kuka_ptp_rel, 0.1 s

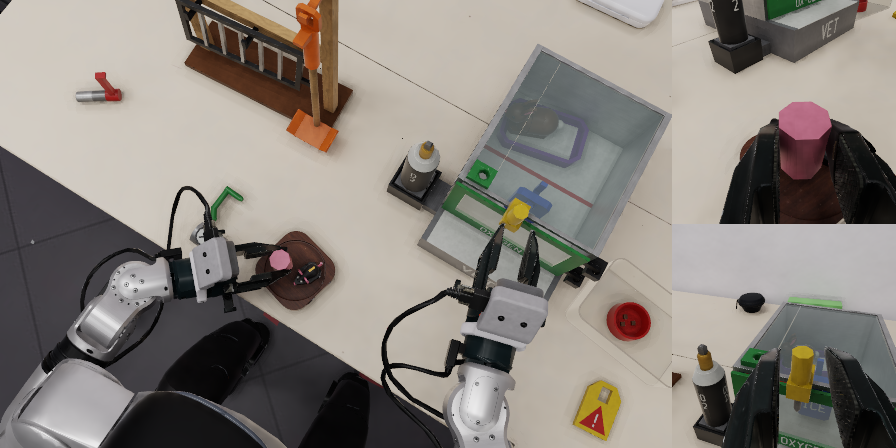R joints -31 -30 -5 -44 53 59 -25, 356 -121 227, 97 26 -1, 26 -97 4, 27. L joints 20 24 5 -36 -14 17 -43, 227 98 65, 68 -69 -24, -72 -70 -2, 25. Camera 145 -36 849, 20 12 -97, 52 -85 0

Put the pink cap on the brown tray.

R: GRIP(27.8)
L: PTP_REL {A1 -0.09, A2 -0.12, A3 -0.20, A4 0.67, A5 0.23, A6 -0.64, A7 -0.07}
L: GRIP(0.0)
